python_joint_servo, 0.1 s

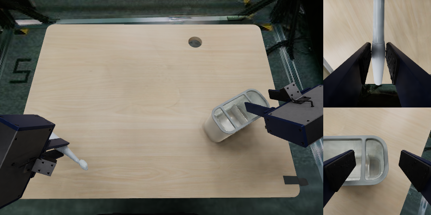R joints -80 63 94 -111 43 85 -18, 518 -321 117, 54 28 -80, 46 -89 0, 68. L joints -90 -120 129 -120 33 114 99, 402 175 116, 35 -12 -93, -82 44 -36, 22. Camera 314 -59 579, 38 -1 -93, -1 -100 1
right.servo_j([-1.389, 1.094, 1.640, -1.937, 0.752, 1.488, -0.310])
right.gripper.move(0.068)
left.servo_j([-1.571, -2.097, 2.253, -2.097, 0.580, 1.982, 1.731])
left.gripper.move(0.022)

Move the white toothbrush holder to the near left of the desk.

right.servo_j([-1.386, 1.110, 1.624, -1.902, 0.735, 1.459, -0.323])
right.gripper.move(0.069)
left.servo_j([-1.567, -2.101, 2.260, -2.093, 0.578, 1.982, 1.731])
left.gripper.move(0.000)
